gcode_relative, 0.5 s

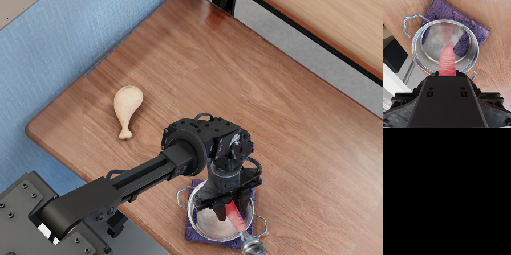R 245 -44 92, -15 -25 -96, 92 -39 -4, 20. Camera 45 -156 855, 30 28 -91, 68 -74 0

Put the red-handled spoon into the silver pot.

G91 G1 X-7.6 Y4.8 Z-25.1 A-3.2 B0.7 C-0.2 S0.0
